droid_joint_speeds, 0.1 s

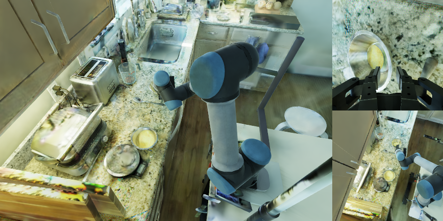R joints -224 -65 118 -174 -105 113, 500 -379 70, 19 -53 -82, -28 78 -57, 28. Camera 267 448 873, 15 -64 -75, -97 -23 0

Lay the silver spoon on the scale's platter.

[0.12, 0.05, -0.62, 1.29, 0.19, 0.74, 0.74]
